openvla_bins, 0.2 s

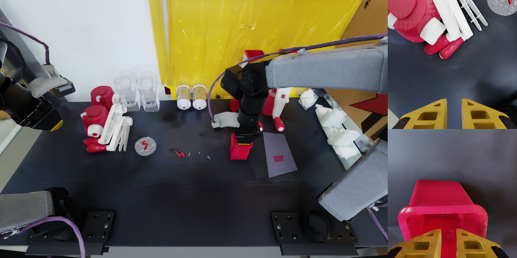R 152 32 564, 1 65 76, 6 -76 64, 9. L -347 -16 442, 15 45 88, 81 45 -37, 8. Camera 526, 1 -63 -78

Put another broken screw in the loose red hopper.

124 118 118 128 134 134 23 128 128 128 128 128 128 21
